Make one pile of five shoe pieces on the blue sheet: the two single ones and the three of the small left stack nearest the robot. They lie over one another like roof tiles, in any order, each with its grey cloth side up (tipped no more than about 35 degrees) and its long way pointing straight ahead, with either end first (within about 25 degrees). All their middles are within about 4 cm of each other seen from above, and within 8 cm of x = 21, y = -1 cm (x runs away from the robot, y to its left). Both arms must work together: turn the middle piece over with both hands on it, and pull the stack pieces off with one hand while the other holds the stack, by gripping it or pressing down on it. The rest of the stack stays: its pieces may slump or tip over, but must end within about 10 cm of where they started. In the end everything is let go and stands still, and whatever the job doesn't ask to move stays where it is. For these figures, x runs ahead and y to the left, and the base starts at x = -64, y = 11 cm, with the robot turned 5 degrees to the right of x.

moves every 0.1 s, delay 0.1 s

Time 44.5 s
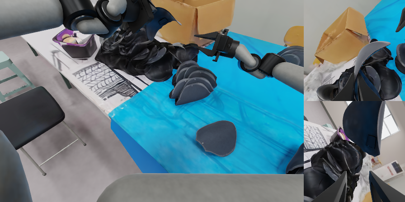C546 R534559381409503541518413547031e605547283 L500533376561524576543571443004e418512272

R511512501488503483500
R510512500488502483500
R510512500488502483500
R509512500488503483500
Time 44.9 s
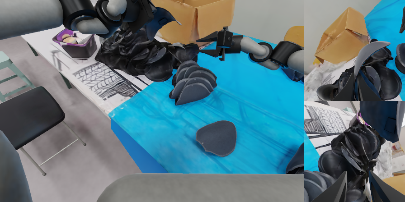C546 R538564381414531540500421561031e607537281 L500533376561524576543571443004e418512272

R509512500488503483500
R508510499490502486496 L507508490503503501496
R507507499492502488500 L514516479505505503496
R506509499492502489500 L519521471505506503496
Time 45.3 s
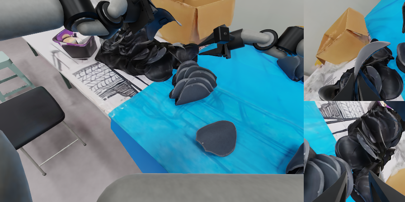C546 R542568381424553537487432572027e607531280 L503535373562523575538574445004e418512272

R503506499494501493500e500498500 L512514481504504501496
R504506500494501493500 L511512481505504501496
R505508499493502491500 L514516477505505502496
R505510499492502489500 L520522470505507502496
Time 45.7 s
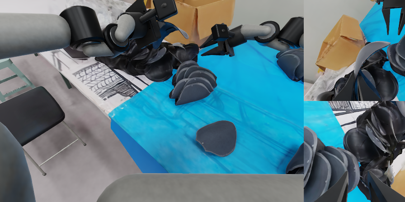C546 R544571381431564533482441579027e606529281 L508542364566521572532579448004e417514271

R503506500495501492500 L513514481504504501496
R502505500496501493500 L513513481504504501496
R507511500493502490500 L515515477505505502496
R509512500492502488500 L519522470505506503496
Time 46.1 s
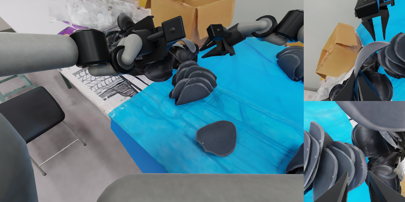C546 R546573380439575527476450583027e605527282 L513547356570518569525584453004e417516271

R504505501495501492500 L514515480503504501496
R504505500495502493500 L514513481504504501496e499512504
R507510500493502490500 L515516477505505503496
R508511500492502489500 L519520472505506503496
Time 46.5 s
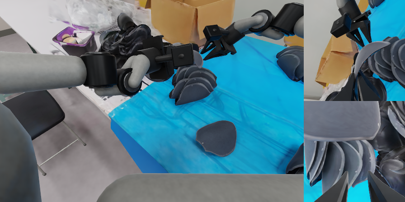C546 R548575380449583521472461588027e603526284 L519554347573516566518589457004e417519272

R503506501495501493500 L513514480503504501496
R504506500495501492500 L513513481503504501496
R507510499493502490500 L516516476505505502496
R507509500492503489500 L520521470505507503496e502521508
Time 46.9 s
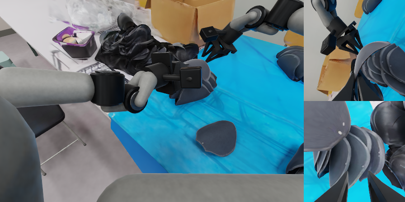C546 R550578380459590514470472591027e600525287 L525561339577515562512592463004e417523274

R504506500495502492500 L514513480503505501496e499519505
R504506500495501492500 L513515480502504501496
R507509500493501490500 L516518476505504503496
R507509500492502489500 L521521469505506503496
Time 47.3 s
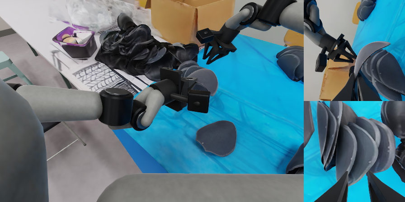C546 R552580380470595507469484594027e596524290 L530567330580515558505595469004e418529276

R503506500495502493500 L514512480503505501496e501521504
R503506500496501492500 L513511481504504501496e500524503
R508508500494502490500 L514518477504504503496
R507509499492502489500 L519521470504506503496
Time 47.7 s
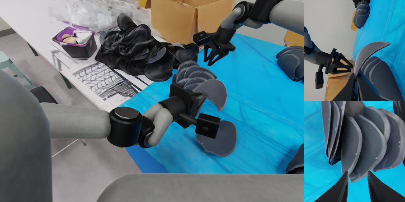C546 R554583380481598499469495595027e592523294 L536572321583512554501597476004e420536279

R503506500495501492500 L514514479503505502496
R503506500495501492500e482492509 L511516485503503502496e503526501
R507507500493502490500e478491510 L512519483503503502496e503532499
R506504501494502490500 L512523481500503501496
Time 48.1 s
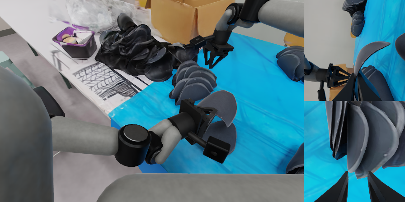C546 R557586380493599489472509596027e586522297 L542579312586512549497598481004e423543282

R500502501496500493500 L509516487501502501496
R502504500496500493495 L506515490
R506506500496501493495e482494506 L504514493e500522493
R505505500496501494500e481493505 L503513495e498523490
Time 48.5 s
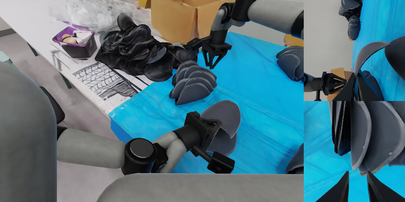C546 R558587380503598483474517595022e579521300 L545584308587512548495599484004e424550282

R500501501498500496500 L501513496
R498499501499500496500 L501509496
R501501500498500497500 L502507498
R504503500498501496500e486495503 L502506497e498513492
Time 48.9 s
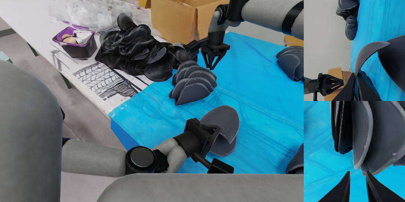C546 R558588380506598480475521594022e574520302 L545588308586514548494598482004e424556280

R504503500499501497500e485494502 L502506496e497515491
R500500502500500498500 L501508496
R499498504500499498500 L502506496
R500501502 L502504497
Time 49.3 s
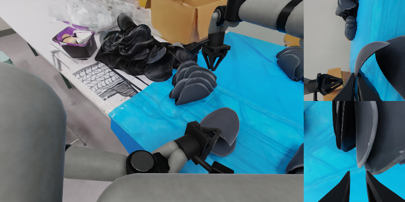C546 R559588380509597477477525594022e570518303 L545590307586513549495598483004e424559278

L501502498
L501502498
R502500500 L501502498
R502500500 L501502498
L501501498
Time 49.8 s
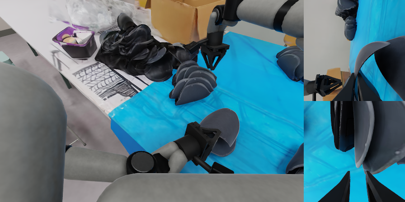C546 R558588380510597477477525594022e569519303 L545590307587513548495598482004e424560278

hold
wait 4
R501508497 L502509500501500501496
R502515494500501501500 L504518500501499501496
R501512496 L503514500
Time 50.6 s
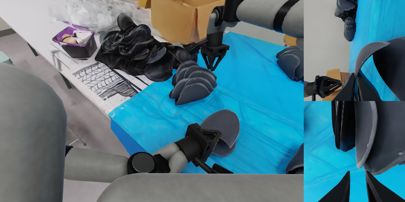C546 R559590379511597476476526594022e570519303 L546594306587514548493598483004e425562278

R502513498 L501511500500499501508e501515492
R501514499 L500512502e499514490
R499511499e496499500 L499511501499498501500
R500511498e495498500 L499506500496499506518
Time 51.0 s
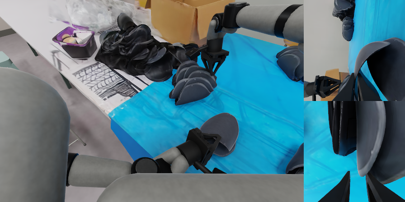C546 R560595377510596475477526594022e571520303 L547598306586514549493598483004e426565277

R501508501 L500501502495499510518
R497505502 L500497504495499509512
R498506501 L499500501495500507500
R498505501501500501478 L499501501493499510521
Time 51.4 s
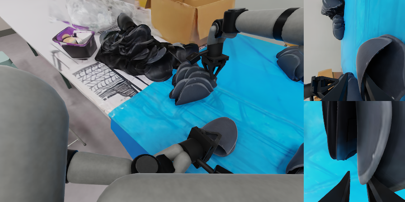C546 R561598377511596476478526594022e570520303 L548598307584527547482596478022e426563278

R497502503502500501478 L499501502491499515520
R498502503501500501492e493498501 L500499501494499510511
R498502502e493498501 L500497501
R497499502
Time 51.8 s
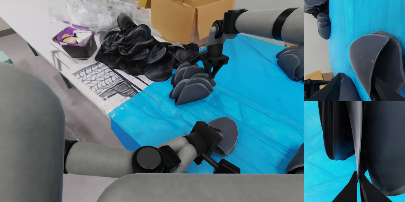C546 R561598377510597476478526594004e570520303 L548598308579541546469591471041e426560281

R497497502
R497495501
R497495501 Le502492505
R498496501 Le502493505
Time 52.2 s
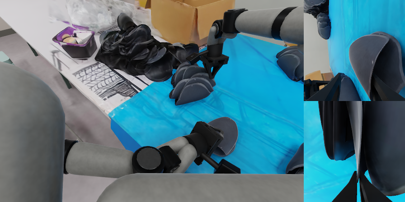C546 R561598377510597476478526594004e569520303 L547599307578543545469590469041e426560281

R497497502 L501497501
R497498501
R498498501
R498498501
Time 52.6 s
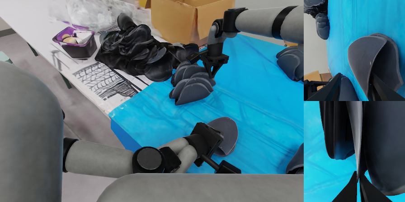C546 R561597377510597476478525594004e569520303 L547599307579542545469590469041e427559282

R497498501
R498499501
hold
hold
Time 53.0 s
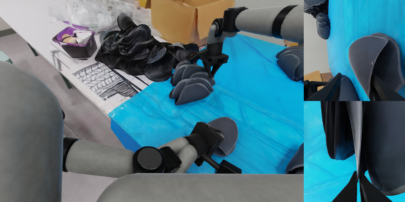C546 R560597377510597477478525594004e569519303 L548598307579542546470590470041e427559282

hold
hold
L490501490
L481502479
L473504484495499498500
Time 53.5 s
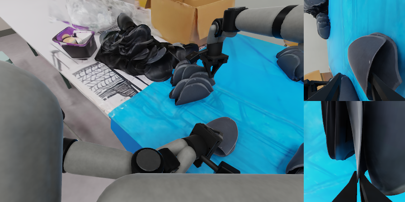C546 R560597377510597477477525594004e569519303 L544600303579542545469590469041e424556280

L473501498491498495500
L473502512486497493500e481475483
L476504516483497492500e485477487
L478502523484496492496
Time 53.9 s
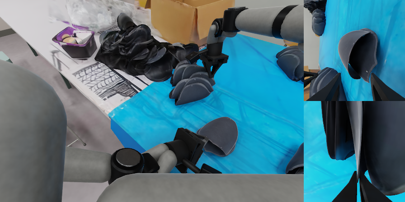C546 R560597377510597477477525594004e569519303 L535600305581543540479585451041e417549273

L478504524484496493500
L479506522483496492495
L480506523482497492500
L482506524482497492500e498491501
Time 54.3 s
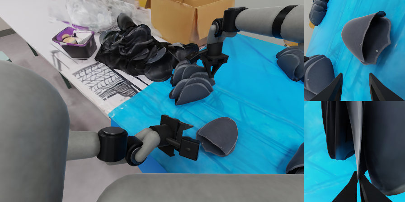C546 R560597377510597477477525594004e569519303 L527601316584541536493573432035e414544270

L483505525483497493500e500493503
L484503528484497493500
L486501529484497491500
L486505526483497491495
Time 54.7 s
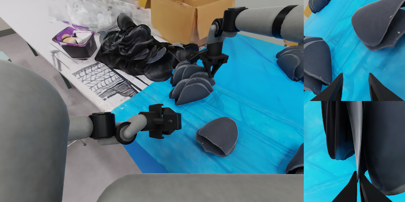C546 R560597377510597477477525594004e569519303 L519602328586541531504555417035e413543271

L489505525482498491495
L490503528483498491495
L490502529483498491500
L492502530483498491500
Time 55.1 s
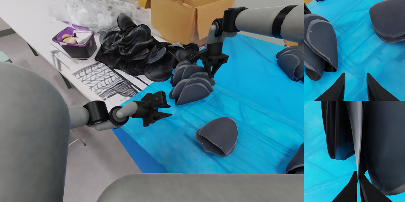C546 R560597377510597477477525594004e569519303 L514604340589538526514531406028e415546274

L493502530484498491500
L498501517491499494500
L499502514492499495500
L499502517490499495500
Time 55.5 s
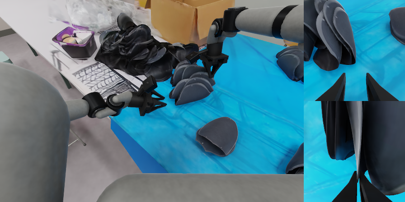C546 R560597377510597477477525594004e569519303 L511605350592533523519513403028e417550277

L497502520491499495500
L499501513494500496500
L504503508495500497495
L507504506496500498495
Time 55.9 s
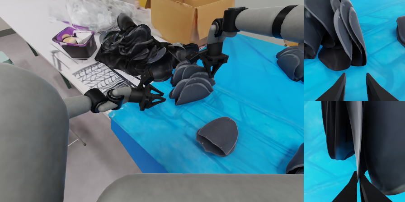C546 R560597377510597477477525594004e569519303 L511605357593531522522503402026e419553280

L508503505497500498500
L506502504
L505502503
L504502503498501499500
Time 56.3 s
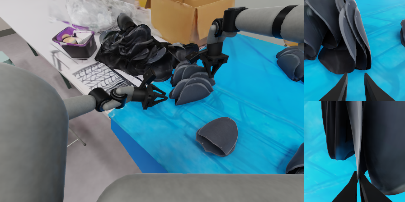C546 R560597377510597477477525594004e569519303 L513606359593530522523500403023e421555282

L504502502
L504502502498500499500
L503501502
L502501501
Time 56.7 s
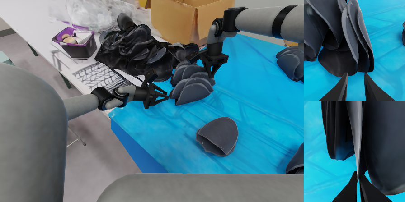C546 R560597377510597477477525594004e569519303 L514607360593530521523498403023e422556283

hold
hold
hold
hold
hold
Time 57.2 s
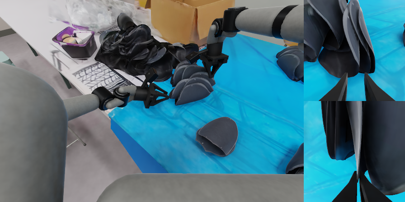C546 R560597377510597477477525594004e569519303 L514607360593530521523497403023e423557283

hold
hold
L507502501499499500500
L513505502498498499500
L512503501
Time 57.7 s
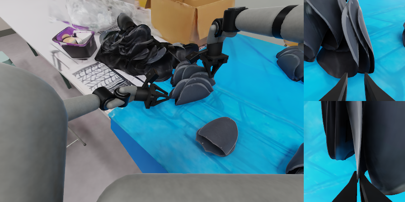C546 R560597377510597477477525594004e569519303 L517608360593530520523496403023e423558283

L509504502
L509505503
L508505503
L509502501
